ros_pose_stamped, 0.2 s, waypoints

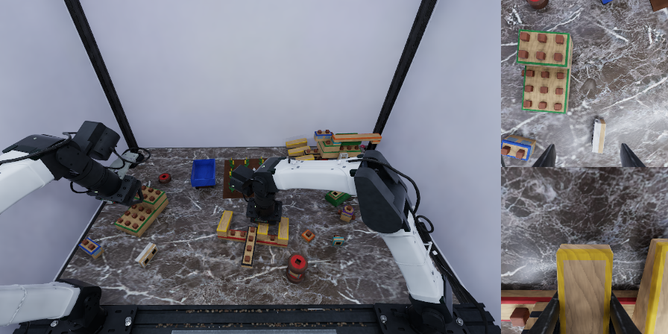R 270 -33 44, 18 -2 -98, -16 -99 -1, 31. L 239 331 201, 39 -11 -91, -26 -97 0, 51. Camera -179 3 660, 76 1 -65, 0 -100 -1
right_pose: {position: {x: 0.2701, y: -0.0328, z: 0.0440}, orientation: {x: 0.993, y: -0.081, z: 0.090, w: 0.003}}
right_gripper: {position: 0.0311}
left_pose: {position: {x: 0.2394, y: 0.3309, z: 0.2009}, orientation: {x: 0.970, y: -0.126, z: 0.206, w: 0.029}}
left_gripper: {position: 0.0511}

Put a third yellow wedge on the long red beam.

right_pose: {position: {x: 0.2693, y: -0.0337, z: 0.0398}, orientation: {x: 0.993, y: -0.081, z: 0.089, w: 0.005}}
right_gripper: {position: 0.0000}
